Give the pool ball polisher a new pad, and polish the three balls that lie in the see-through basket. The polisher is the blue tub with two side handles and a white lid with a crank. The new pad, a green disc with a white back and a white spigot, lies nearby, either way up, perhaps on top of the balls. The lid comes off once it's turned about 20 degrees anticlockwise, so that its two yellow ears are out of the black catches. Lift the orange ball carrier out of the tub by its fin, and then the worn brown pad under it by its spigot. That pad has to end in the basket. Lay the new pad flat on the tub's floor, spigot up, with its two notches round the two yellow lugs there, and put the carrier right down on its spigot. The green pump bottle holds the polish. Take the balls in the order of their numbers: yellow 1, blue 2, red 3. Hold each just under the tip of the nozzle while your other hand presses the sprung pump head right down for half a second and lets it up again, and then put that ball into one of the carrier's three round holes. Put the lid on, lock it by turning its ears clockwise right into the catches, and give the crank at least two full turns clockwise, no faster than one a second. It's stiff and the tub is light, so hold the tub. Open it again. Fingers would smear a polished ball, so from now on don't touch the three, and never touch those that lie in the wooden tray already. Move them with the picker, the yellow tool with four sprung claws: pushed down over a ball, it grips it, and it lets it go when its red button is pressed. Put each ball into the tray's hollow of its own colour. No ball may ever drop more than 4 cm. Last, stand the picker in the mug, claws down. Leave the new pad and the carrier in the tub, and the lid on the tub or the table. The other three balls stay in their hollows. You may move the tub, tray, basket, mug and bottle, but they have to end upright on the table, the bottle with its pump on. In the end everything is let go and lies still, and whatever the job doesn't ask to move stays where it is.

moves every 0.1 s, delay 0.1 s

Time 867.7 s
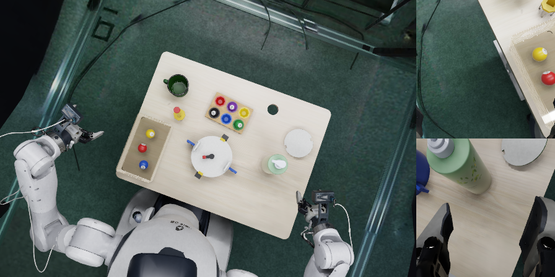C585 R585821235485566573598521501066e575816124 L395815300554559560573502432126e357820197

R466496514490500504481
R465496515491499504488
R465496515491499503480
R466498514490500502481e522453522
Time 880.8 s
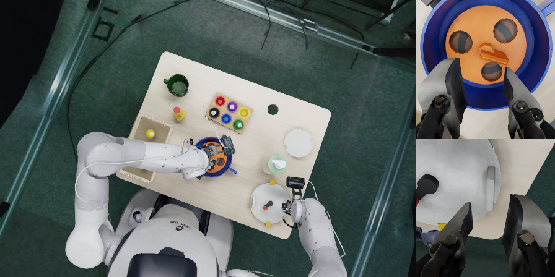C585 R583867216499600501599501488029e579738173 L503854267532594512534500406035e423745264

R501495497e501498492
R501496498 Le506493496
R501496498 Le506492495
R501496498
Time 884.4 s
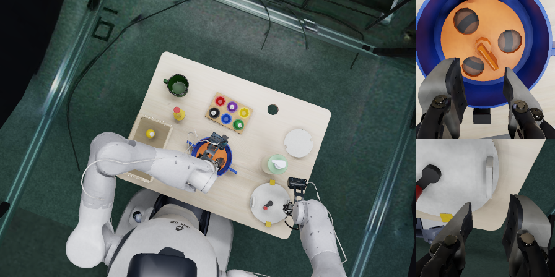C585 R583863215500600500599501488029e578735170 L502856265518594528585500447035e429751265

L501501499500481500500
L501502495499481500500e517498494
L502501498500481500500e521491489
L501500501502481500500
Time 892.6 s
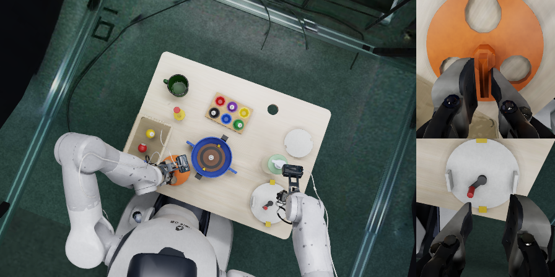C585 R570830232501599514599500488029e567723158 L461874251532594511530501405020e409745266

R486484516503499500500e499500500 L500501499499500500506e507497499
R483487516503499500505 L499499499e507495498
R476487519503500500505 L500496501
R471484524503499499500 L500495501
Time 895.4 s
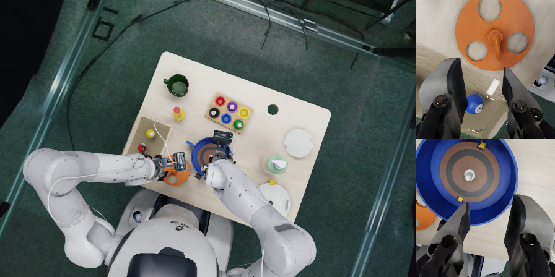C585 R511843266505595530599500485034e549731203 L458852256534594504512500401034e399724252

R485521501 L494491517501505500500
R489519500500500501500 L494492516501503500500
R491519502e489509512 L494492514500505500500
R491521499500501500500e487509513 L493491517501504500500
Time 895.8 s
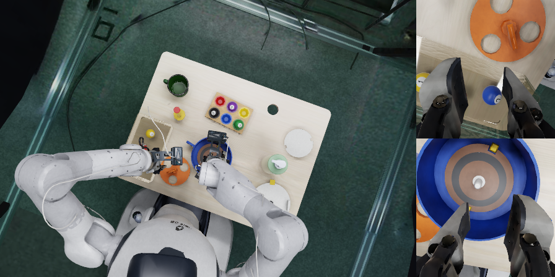C585 R506852267504595530599501484034e546737210 L455848262534594501503500400034e395722249

R496518501 L494493515501503500500
R497515500 L496494511
R498510500 L497496508500501500500
R498508500 L497497507e493502499
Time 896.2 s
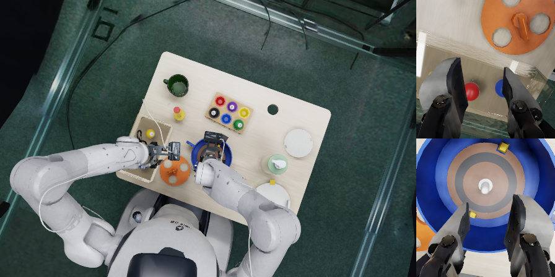C585 R503859267505595530599500484034e543741215 L453846267534594500499500400034e393721247

R499508501 L497497506500501500500
R499507500 L499497505
R500506500 L499497505501501500500
R500506500 L498498505
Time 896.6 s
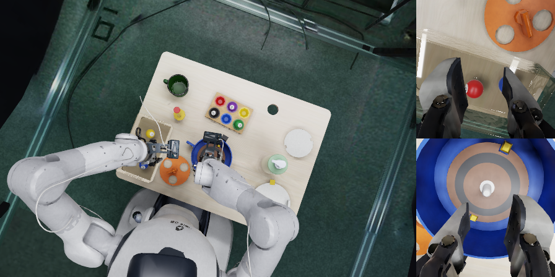C585 R503861267505595530599500484034e542742216 L453845268534594499497500400034e392721247

R500506500e494501502 L498498504500501500500
R499506500501501500500e493500502 L498498504
R501503500 L499499504
L500499502
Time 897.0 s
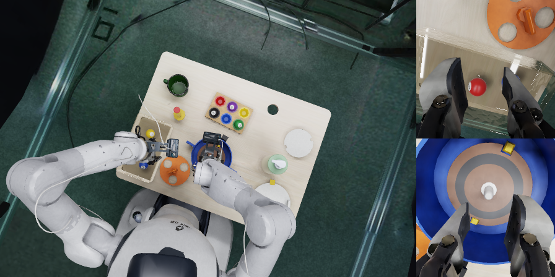C585 R502863268505595531599500483034e540743217 L452844270534594499496500400034e391721247

hold
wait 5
R500504500
R500508500
R499517499
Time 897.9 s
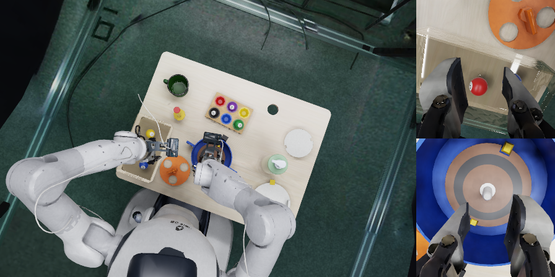C585 R503864267505595531599500483034e540744218 L452844270534594499496500400034e391721247

R499524498
R499526497
R500525498
R500521500
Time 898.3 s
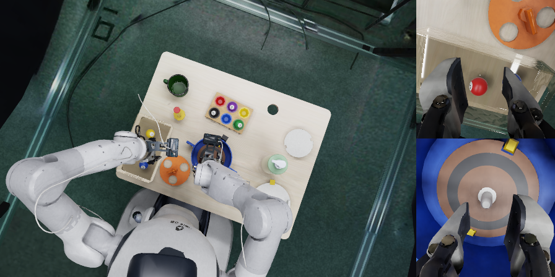C585 R503872267505595531598500483034e540749220 L452844270534594499496500400034e391721247

R500518500
R499512500
R499507500
R499503501500500500465
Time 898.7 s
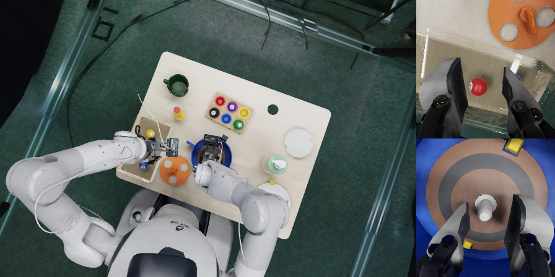C585 R503878267505595531598500483034e539754223 L452844270534594499496500400034e391721247

R500501501500500500466
R500501501500500500478
R500501500500500500487
R500501500500500500487
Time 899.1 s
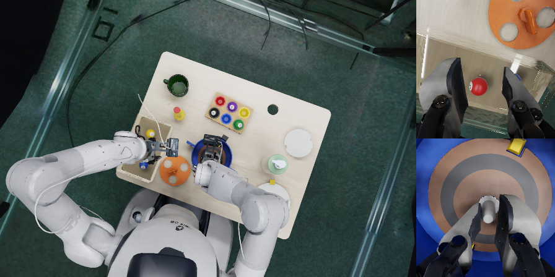C585 R502879267505595531598500482013e539754223 L452844270534594499496500400034e391721247

R500501500500500500487
R500497500
R500492500
R500479501
R498469501
R496461502
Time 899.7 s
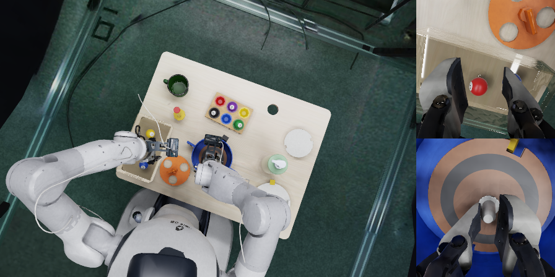C585 R504876266506595530598500482013e539752222 L452844270534594499496500400034e391721247

R496459501
R497466502
R497476503
R497488501
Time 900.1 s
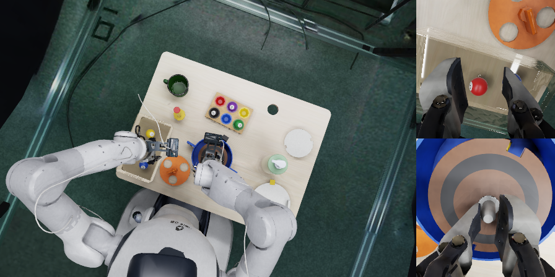C585 R503862267506595531598500482013e541742216 L452844270534594499496500400034e391721247

R496494501
R497498500
R497498500
R497498500
R497498500
R497498500
R498499500
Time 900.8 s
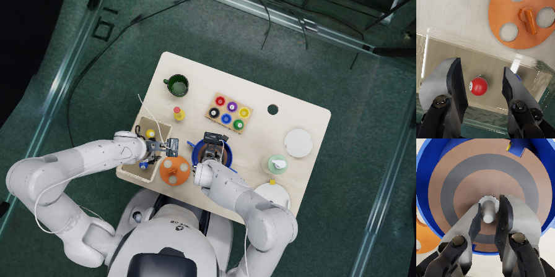C585 R503860267505595531598500482013e541740215 L452844270534594499496500400034e391721247

hold
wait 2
R501499499500497500490
R502498498500494500490
R508496497500489500490
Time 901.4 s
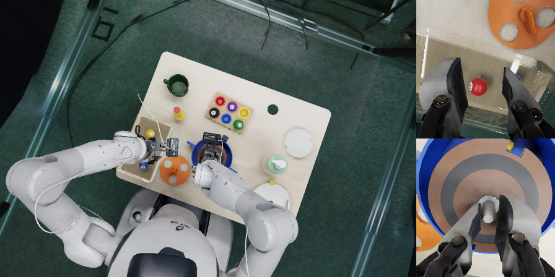C585 R502859267504595531599501486013e541739214 L452844270534594499496500400034e391721247

R514496495500485499490
R520495491500483499490
R523494489499482499490
R528493486499483499490
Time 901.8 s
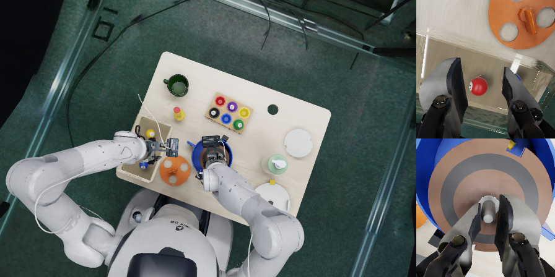C585 R506857264496595531600501510013e545735210 L452844270534594499496500400034e391721247

R530492485500483499490
R533492482500482499490
R535492481500482499490e523490474
R535493479500484499490e524492473
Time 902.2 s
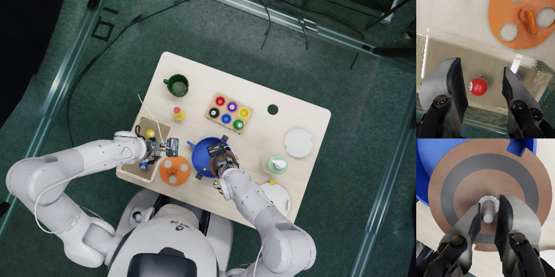C585 R514854259489595529594501534013e549730202 L452844270534594499496500400034e391721247

R533494478499485500490
R524497484499490500490
R525497484500491499490
R527497478500487500490
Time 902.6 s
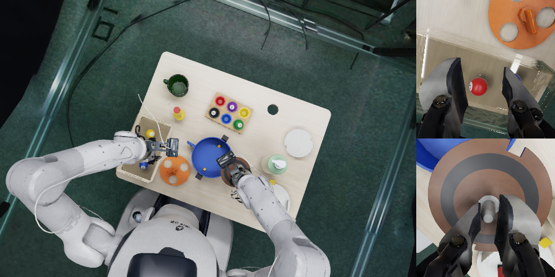C585 R526851251482595526583500556013e558727192 L452844270534594499496500400034e391721247

R525498480499490500490
R521502478500490500490
R519505472500487500490e518503479
R517506473499490500490e517504481
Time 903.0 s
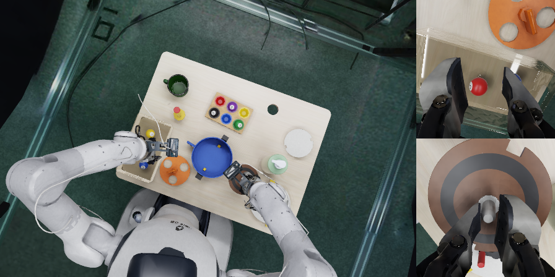C585 R535851242478595522571500571013e562726185 L452844270534594499496500400034e391721247

R505512476499492500490
R495520474500491500490
R492520476499493501490
R485520482498496501490
